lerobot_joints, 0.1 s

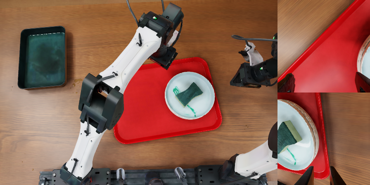R joints -20 103 78 -72 -22 -21, 303 -294 125, 2 39 -92, -1 -92 -39, 20. L joints -35 136 128 -74 0 1, 406 -30 120, 11 -9 -99, -59 -81 1, 70. Camera 41 43 888, 30 0 -95, -3 -100 -1
{"right_j1.pos": -19.8, "right_j2.pos": 103.2, "right_j3.pos": 77.9, "right_j4.pos": -71.7, "right_j5.pos": -22.1, "right_j6.pos": -20.8, "right_grip.pos": 21, "left_j1.pos": -35.4, "left_j2.pos": 135.8, "left_j3.pos": 127.9, "left_j4.pos": -74.5, "left_j5.pos": -0.5, "left_j6.pos": 0.9, "left_grip.pos": 73}

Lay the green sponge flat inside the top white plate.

{"right_j1.pos": -19.8, "right_j2.pos": 103.2, "right_j3.pos": 77.9, "right_j4.pos": -71.7, "right_j5.pos": -22.1, "right_j6.pos": -20.8, "right_grip.pos": 22, "left_j1.pos": -35.1, "left_j2.pos": 135.9, "left_j3.pos": 128.7, "left_j4.pos": -74.7, "left_j5.pos": -0.9, "left_j6.pos": 1.1, "left_grip.pos": 73}
